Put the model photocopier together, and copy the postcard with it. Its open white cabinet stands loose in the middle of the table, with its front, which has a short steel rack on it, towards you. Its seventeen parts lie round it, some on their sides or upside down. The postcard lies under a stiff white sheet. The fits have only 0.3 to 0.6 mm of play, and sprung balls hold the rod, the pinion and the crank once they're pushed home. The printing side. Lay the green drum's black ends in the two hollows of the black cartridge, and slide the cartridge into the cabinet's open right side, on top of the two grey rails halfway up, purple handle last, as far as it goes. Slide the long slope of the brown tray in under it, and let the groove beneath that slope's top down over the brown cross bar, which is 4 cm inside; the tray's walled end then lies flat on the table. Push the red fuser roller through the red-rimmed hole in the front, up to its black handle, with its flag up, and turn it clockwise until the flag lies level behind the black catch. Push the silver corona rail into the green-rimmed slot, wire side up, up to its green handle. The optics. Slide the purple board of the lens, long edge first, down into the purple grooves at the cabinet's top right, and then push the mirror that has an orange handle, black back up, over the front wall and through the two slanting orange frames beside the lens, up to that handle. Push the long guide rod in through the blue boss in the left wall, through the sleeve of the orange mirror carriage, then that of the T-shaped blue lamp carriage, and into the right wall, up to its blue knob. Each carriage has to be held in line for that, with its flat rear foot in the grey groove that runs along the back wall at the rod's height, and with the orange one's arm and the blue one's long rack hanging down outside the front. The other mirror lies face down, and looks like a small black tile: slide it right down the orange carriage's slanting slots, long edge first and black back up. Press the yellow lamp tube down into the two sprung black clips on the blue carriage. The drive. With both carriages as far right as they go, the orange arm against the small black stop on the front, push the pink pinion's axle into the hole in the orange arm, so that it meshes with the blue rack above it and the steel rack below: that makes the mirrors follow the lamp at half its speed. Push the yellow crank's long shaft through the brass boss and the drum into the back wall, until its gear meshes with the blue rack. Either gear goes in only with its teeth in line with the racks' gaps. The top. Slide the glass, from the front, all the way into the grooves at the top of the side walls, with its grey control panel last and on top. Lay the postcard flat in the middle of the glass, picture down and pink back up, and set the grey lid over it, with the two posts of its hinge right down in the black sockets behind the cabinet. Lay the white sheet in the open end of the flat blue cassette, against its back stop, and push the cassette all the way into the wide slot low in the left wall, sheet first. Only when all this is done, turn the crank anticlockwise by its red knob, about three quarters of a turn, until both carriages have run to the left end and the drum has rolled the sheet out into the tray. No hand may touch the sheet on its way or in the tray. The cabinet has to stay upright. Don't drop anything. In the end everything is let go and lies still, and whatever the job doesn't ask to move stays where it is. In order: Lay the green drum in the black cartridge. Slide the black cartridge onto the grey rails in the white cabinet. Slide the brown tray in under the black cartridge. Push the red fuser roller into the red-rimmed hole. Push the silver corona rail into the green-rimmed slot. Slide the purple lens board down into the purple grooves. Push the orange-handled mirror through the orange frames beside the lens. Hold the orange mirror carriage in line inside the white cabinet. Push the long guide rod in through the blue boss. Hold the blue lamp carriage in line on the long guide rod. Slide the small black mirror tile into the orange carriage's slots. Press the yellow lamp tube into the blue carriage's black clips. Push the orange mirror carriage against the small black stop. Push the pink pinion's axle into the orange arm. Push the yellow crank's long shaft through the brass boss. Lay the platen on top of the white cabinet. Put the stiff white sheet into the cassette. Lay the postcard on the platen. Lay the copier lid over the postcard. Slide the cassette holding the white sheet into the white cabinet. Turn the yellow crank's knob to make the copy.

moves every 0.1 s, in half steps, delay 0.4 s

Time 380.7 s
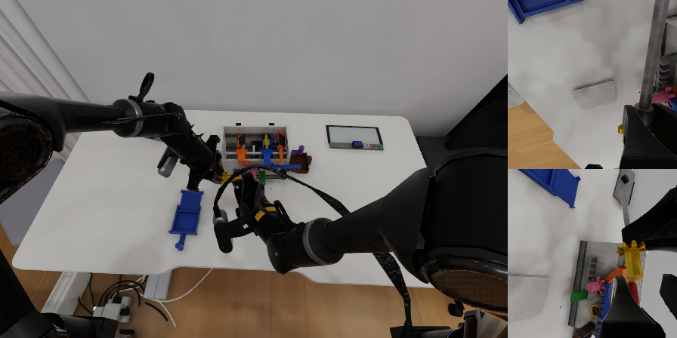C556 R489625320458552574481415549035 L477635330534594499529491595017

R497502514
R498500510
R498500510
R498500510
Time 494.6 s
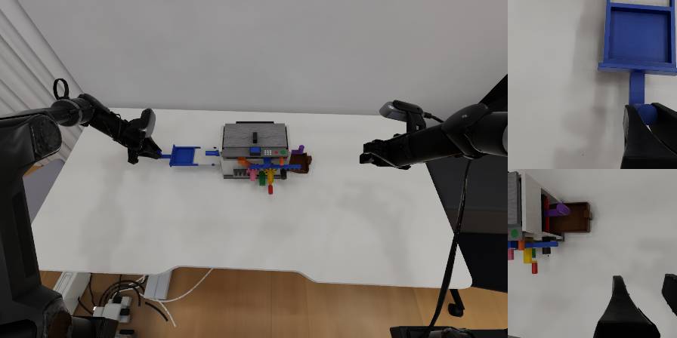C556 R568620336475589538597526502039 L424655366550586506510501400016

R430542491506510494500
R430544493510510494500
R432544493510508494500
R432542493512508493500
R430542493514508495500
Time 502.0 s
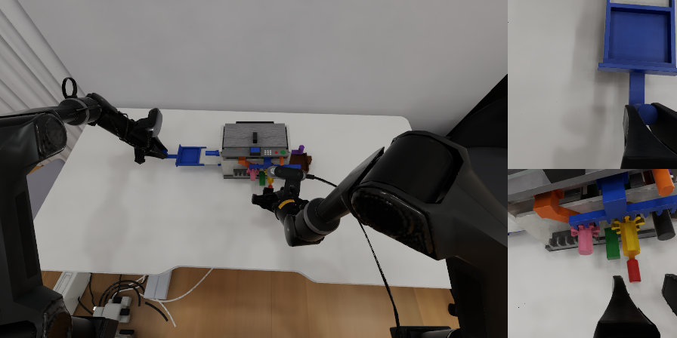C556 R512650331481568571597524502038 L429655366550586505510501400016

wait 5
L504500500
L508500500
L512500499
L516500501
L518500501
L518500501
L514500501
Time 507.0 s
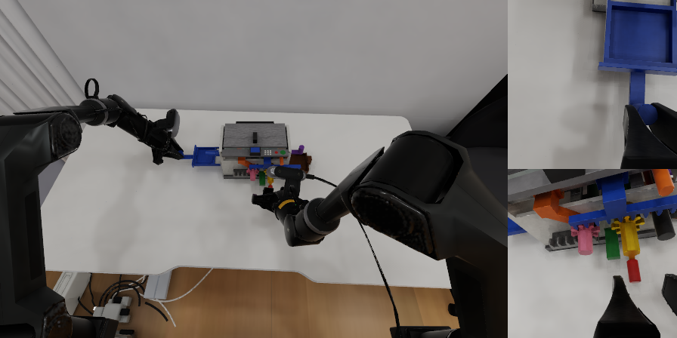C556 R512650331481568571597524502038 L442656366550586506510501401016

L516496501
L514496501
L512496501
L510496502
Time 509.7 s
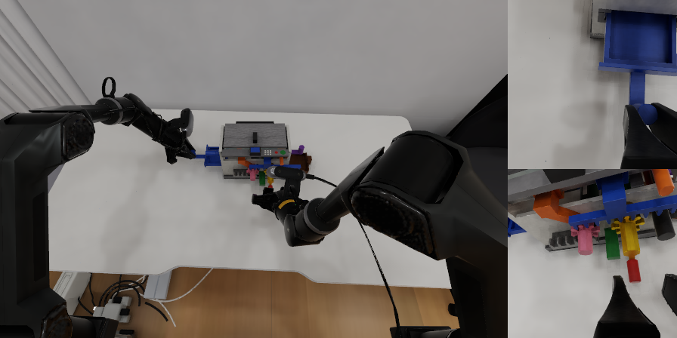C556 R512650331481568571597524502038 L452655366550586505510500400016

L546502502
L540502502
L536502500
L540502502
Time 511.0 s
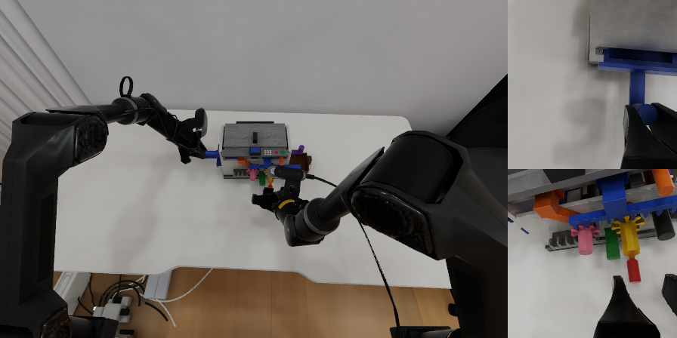C556 R512650331481568571597524502038 L460655367549587505510500401016

L514502501
hold
hold
hold
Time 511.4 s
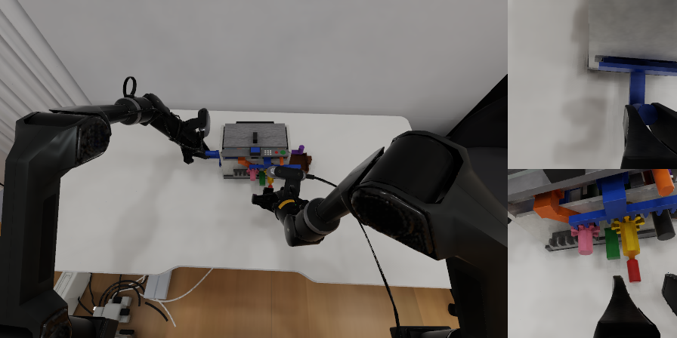C556 R512650331481568571597524502038 L463655367550587506510501401016

L500502502502502498514
L500502502502502498507
hold
L494504494
L494506494
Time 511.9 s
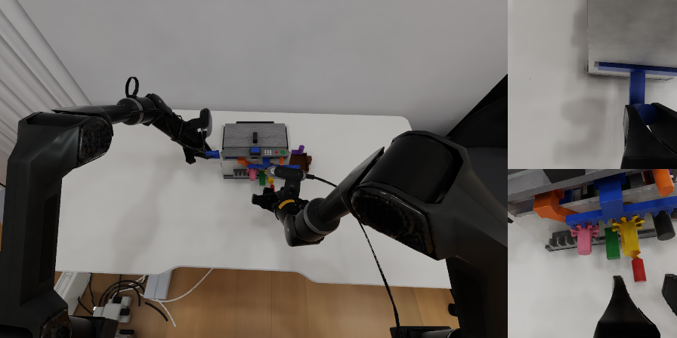C556 R512650331481568571597524502038 L464655367550587506510501401018

L494506494
L494506494
L494504496
L494504496
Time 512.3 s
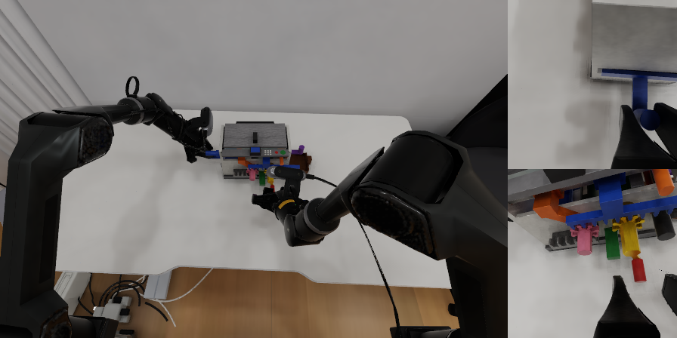C556 R512650331481568571597524502038 L465654367551586507509502400023

L484476495
L474448493
L474448493
L476430493498498500500
L474422491496494502500
L473418489496494502500
L469418483492482500500
L465422476488470499500
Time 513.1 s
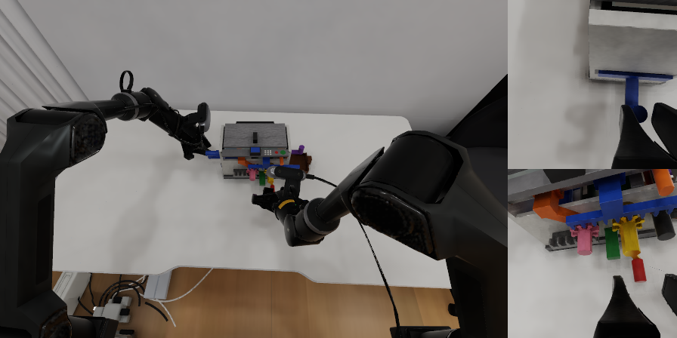C556 R512650331481568571597524502038 L464649367552585507510502401023

L463438470482460499500
L463448470482456497500
L463458472484454497500
L463464478486452497500
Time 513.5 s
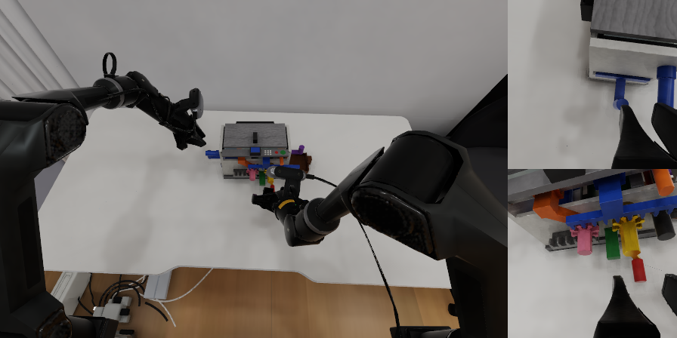C556 R512650331481568571597524502038 L461635365552585508519498402023

L463466480486452497500
L463466482486450499500
L463466480486452499500
L465466480486452497500
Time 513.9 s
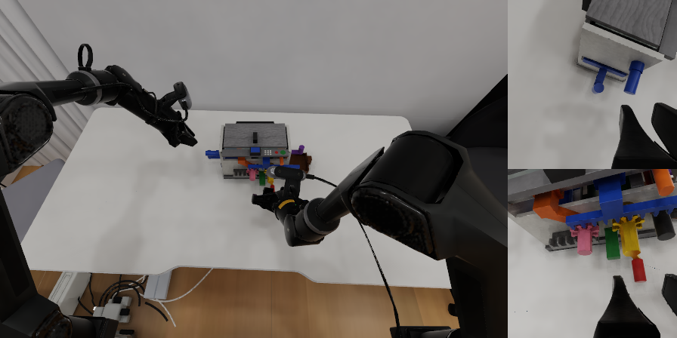C556 R512650331481568571597524502038 L456628358551585510541486410023

L463468480488452497500
L463468480488452497500
L463470480488452499500
L463468480486452499500
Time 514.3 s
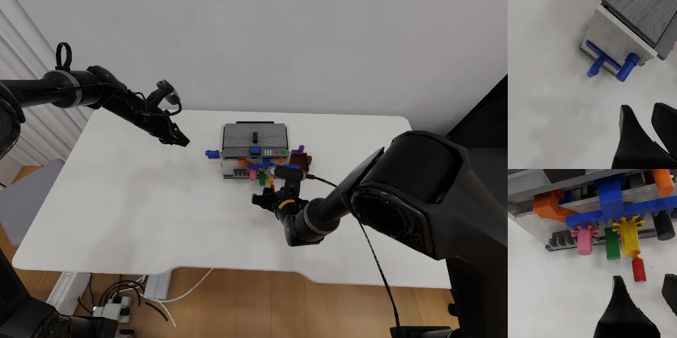C556 R512650331481568571597524502038 L452623354549586515563477426023

L463470478486452499500
L461472476486452499500
R503518512 L459474476486452499500
R505534522 L459476476486452501500
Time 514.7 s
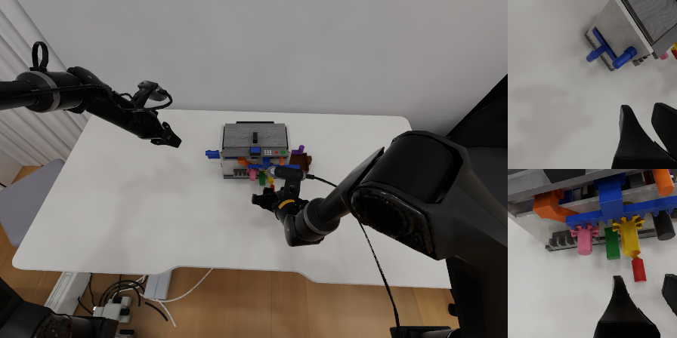C556 R512650331481568571597524502038 L448619349547586519577470444023

R501544530 L459482476486452501500
R500540532 L461488478488456501500
R497524524 L467494486492468502500
R499510514 L474508493496478502500
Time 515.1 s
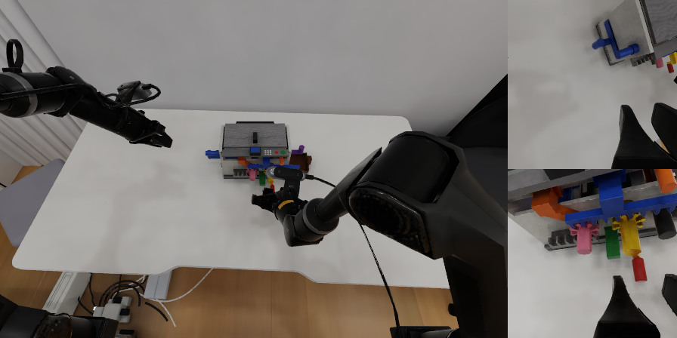C556 R511653331482569570597523502038 L444614344543587523589463474023

R500500510 L476516497498486504500
R500496508 L478520497500488504500
R500496508 L482520499500488502500
R500496506 L482518499500490502500
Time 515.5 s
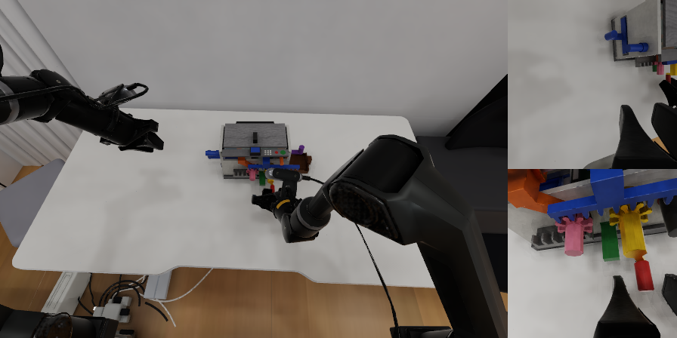C556 R511658335482569570597524502038 L441614340539589524592461495023

R502498504 L484516501500490502500
R500498504 L484518501500492502500
L484520501498492502500
L484518501498492502500
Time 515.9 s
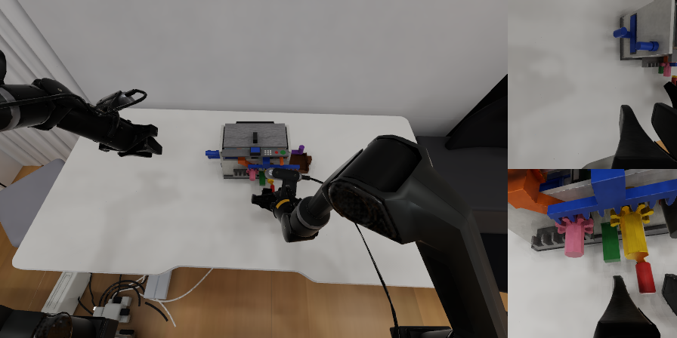C556 R511658335482569570597524502038 L439617339538589525592461499023

L486512501500494504500
L486508503
L488506503
L488504503
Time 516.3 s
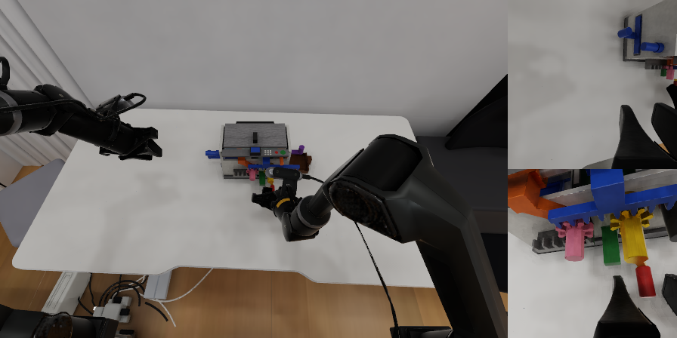C556 R511658336481568571597524502038 L439619338537589526592461503023

L490504502
L492502502
L492502500
L494502498
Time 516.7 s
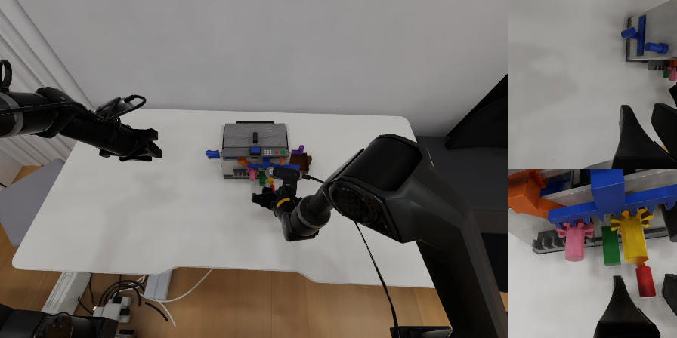C556 R511658336481568571597524502038 L438620338537589526592461504023

L496502498
hold
hold
hold
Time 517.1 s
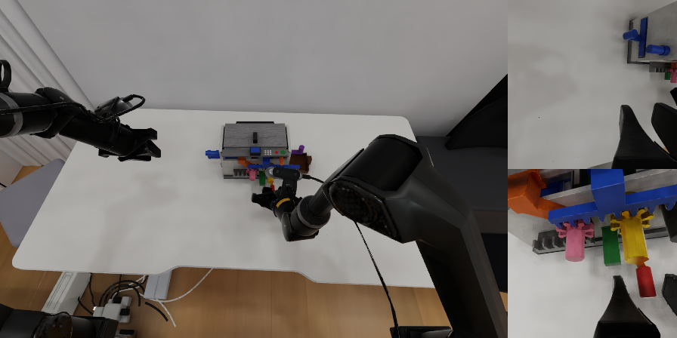C556 R511658336481568571597524502038 L438620339536589527592462505023

R502500498500502500494
R500500498500502500494
R500500498500500500488
R500500500500500500488
R502500500500500500488
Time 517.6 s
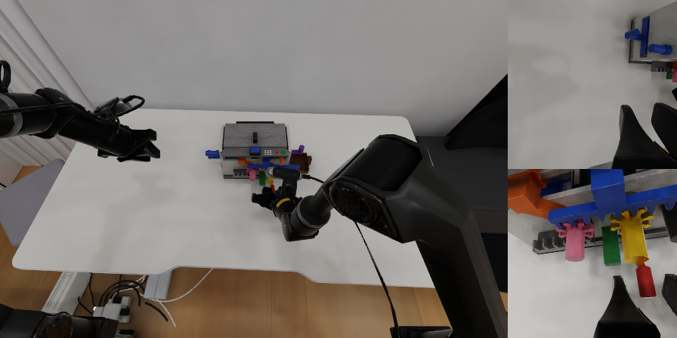C556 R511658336481568571597524502036 L437620338535590527592462505023

R500500498500500500488
R500500498500500500489
R502500500500500500492
R502500500500502500493
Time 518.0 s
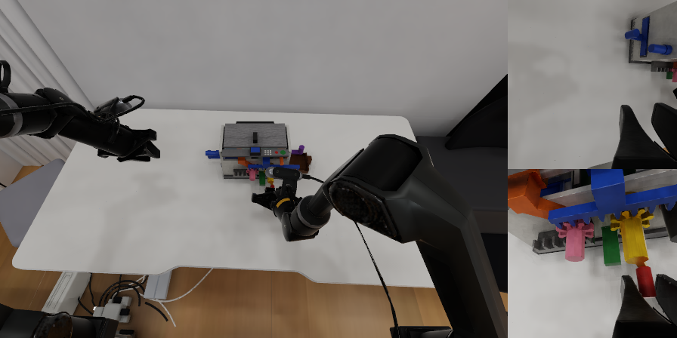C556 R511658336481568571597524502019 L437620338535590527592462505023

R502502500500502500495
R500500500500500500495
R500500500500500500504
hold
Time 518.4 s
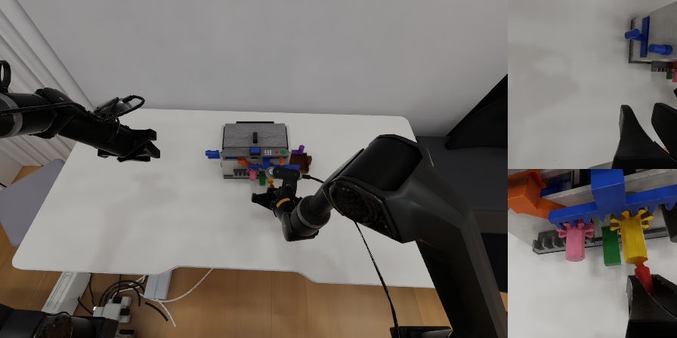C556 R511658336481568571597524502012 L437620338535590527592462505023

hold
hold
R506496502
R510492502
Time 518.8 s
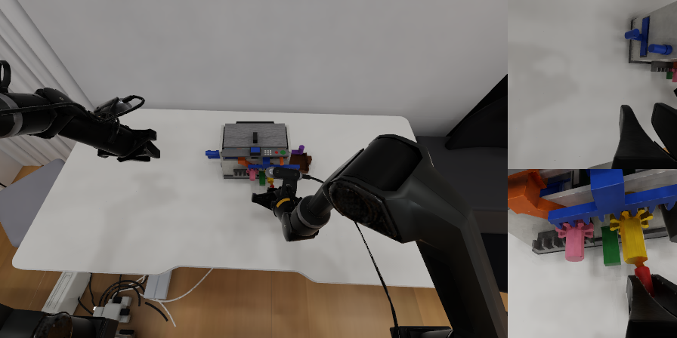C556 R511658336481568571597524502012 L437620338535590527592462505023

R512490501
R516488501
R522488501
R526488503
R524484501
R520482501
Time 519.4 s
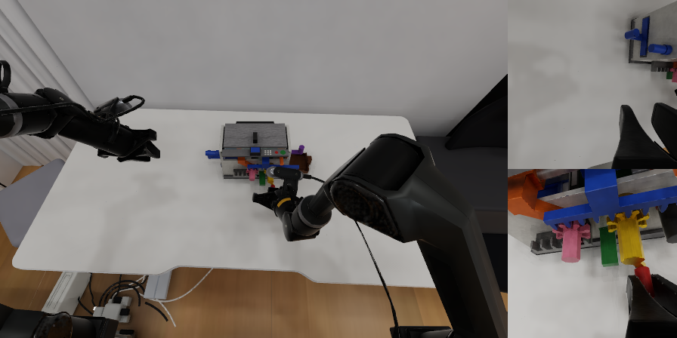C556 R513657336482568571597524502012 L437620338535590527592462505023

R518480501
R514478501
R510478500
R508476500
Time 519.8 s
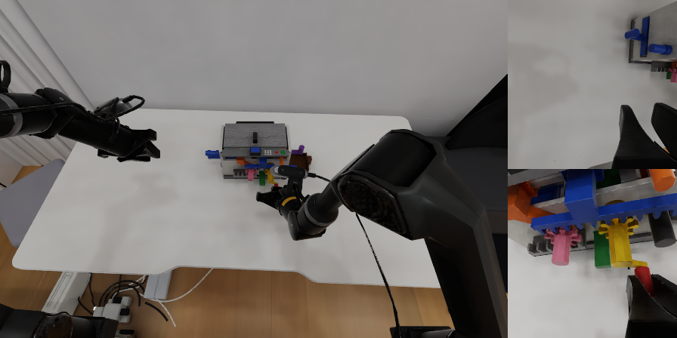C556 R515656336481568571597524502013 L437620338535590527592462505023

R506482500
R504488500
R504492500
R504492500
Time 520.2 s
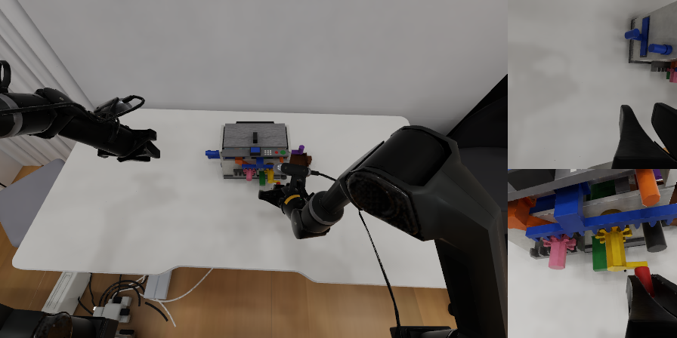C556 R516653336481568571597525502013 L437620338535590527592462505023

R504492500
R504494500
R504498500
R504500500
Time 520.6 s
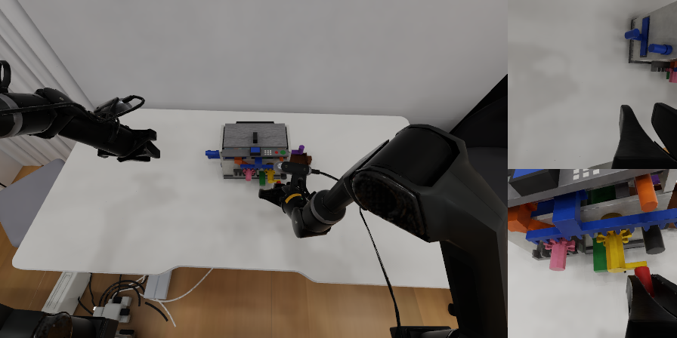C556 R516652336481568571597525502013 L437620338535590527592462505023

hold
hold
hold
hold
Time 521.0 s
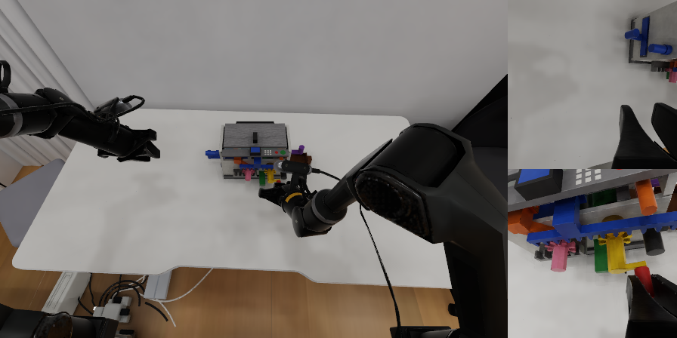C556 R516651336481568571597525502012 L437620338535590527592462505023

hold
R500494500
R496488500
R492484500
R490482500
R486482501
R484482501
R480482501
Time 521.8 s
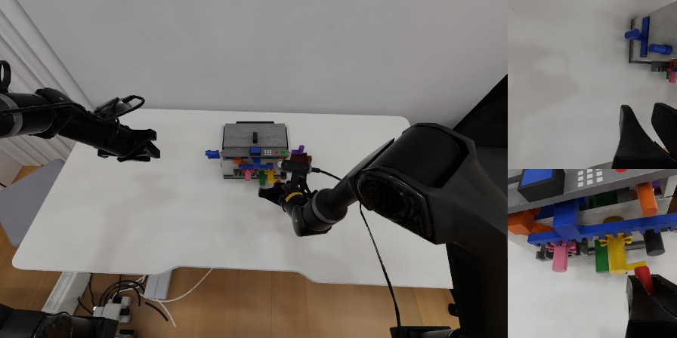C556 R515650336481568570597525502012 L437620338535590527592462505022

R476482503
R470482503502502506500
R466484504502502506500
R468484504504502508500
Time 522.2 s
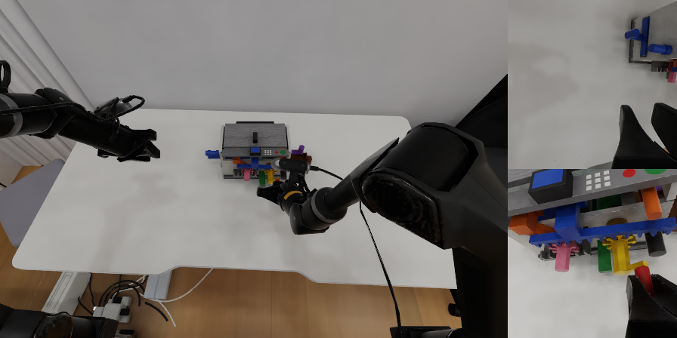C556 R515649335482569570597522503012 L437620338535590527592462505022

R464486506504500508500
R460488506504500508500
R462488506504500508500
R466490506502498506500
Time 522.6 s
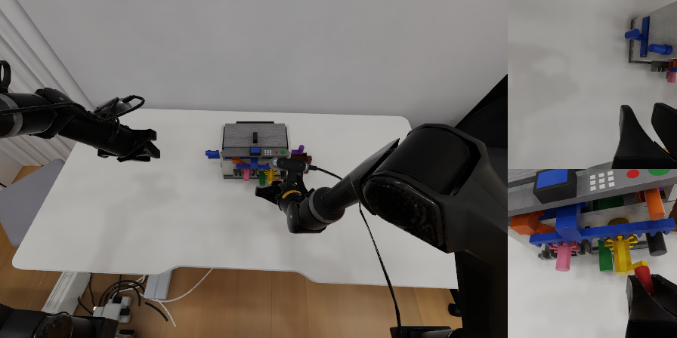C556 R514648335484570570598521501013 L437620338535590527592462505022

R470492505502498506500
R472494505502498506500
R472492505502498506500
R472492505502498506500
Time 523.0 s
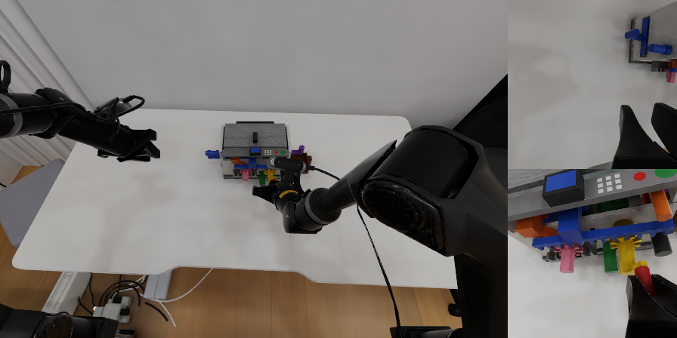C556 R512647335484569570598522501013 L437620338535590527592462505022

R476494505502498506500
R484498505
R494498502
R496498502
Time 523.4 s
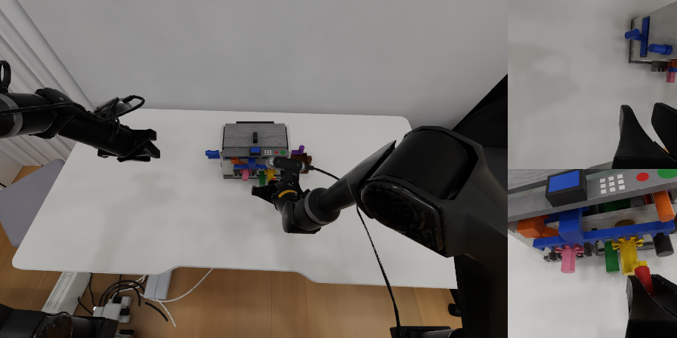C556 R511647335484569571597522501013 L437620338535590527592462505022

R496498502
R496498502
hold
hold
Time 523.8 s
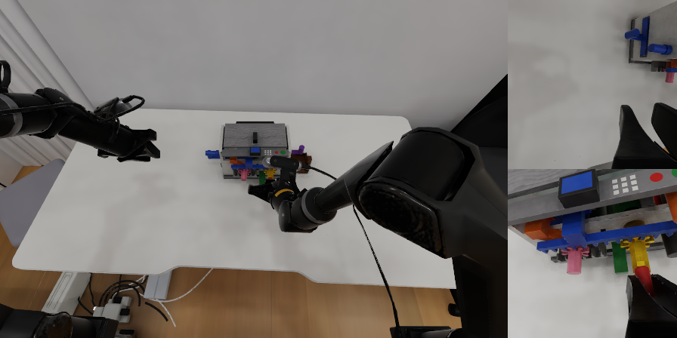C556 R509647336482569570597524501013 L437620338535590527592462505022

hold
R494502502
R490504500
R486508501
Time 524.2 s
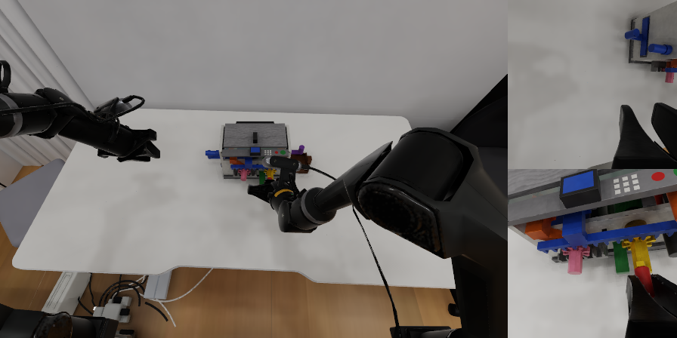C556 R509647336482568571597524501013 L437620338535590527592462505022

R482510501
R484514501
R488516501
R492516502
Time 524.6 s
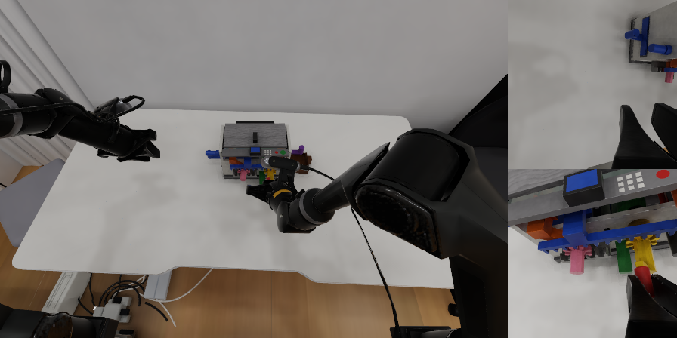C556 R508648336481568571597525501013 L437620338535590527592462505022

R492516502
R498516502
R500516502
R502512502
